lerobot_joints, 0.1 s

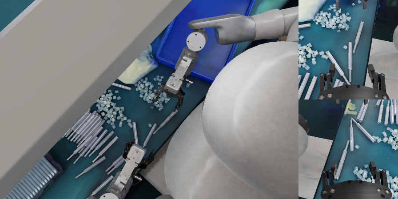R joints 18 57 -50 -120 16 18 57, 216 -41 103, -18 75 -64, 97 23 0, 68. L joints -11 100 67 -137 -36 -4 -16, 175 140 112, 18 -75 -64, -97 -22 -1, 68. Camera 136 146 1050, 14 -16 -98, -75 -66 0
{"right_j1.pos": 18.3, "right_j2.pos": 56.7, "right_j3.pos": -50.2, "right_j4.pos": -120.0, "right_j5.pos": 16.1, "right_j6.pos": 18.3, "right_j7.pos": 56.6, "right_grip.pos": 99, "left_j1.pos": -10.7, "left_j2.pos": 99.8, "left_j3.pos": 66.6, "left_j4.pos": -136.7, "left_j5.pos": -36.1, "left_j6.pos": -4.0, "left_j7.pos": -15.9, "left_grip.pos": 98}

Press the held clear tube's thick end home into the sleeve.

{"done": true}
